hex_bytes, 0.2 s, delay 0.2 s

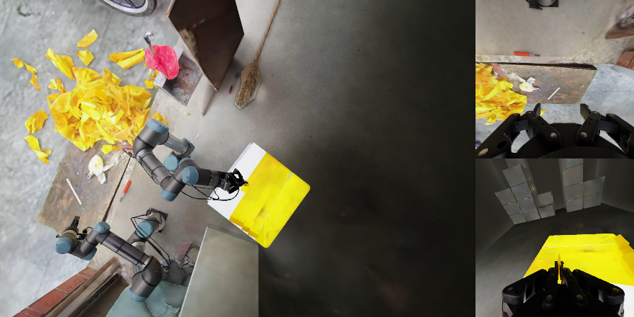R 37 1182 -73, 81 56 -15, -33 23 -92, 5. L -1033 1497 -359, -43 89 14, -33 -1 -94, 88. Camera 2109, 0 100 4, 100 0 0

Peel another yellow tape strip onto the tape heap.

8CC5CC7CE83A86D73AFF4800800800800800800000
